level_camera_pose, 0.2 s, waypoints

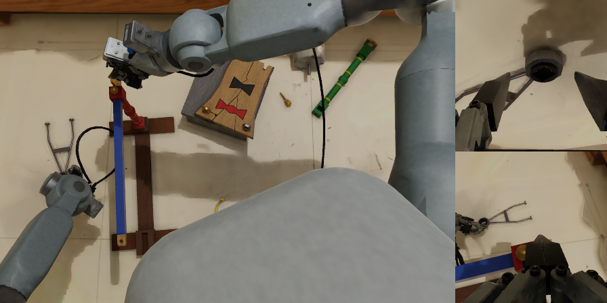R -262 839 357, -70 71 7, 11 0 99, 0. L -476 1163 172, -40 88 26, -57 -1 -82, 61. Camera 1203, 0 98 22, 100 0 0
R435710339430571507511500599000 L381791293460588526443499418061

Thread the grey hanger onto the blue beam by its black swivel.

L379793293459588526443498418054
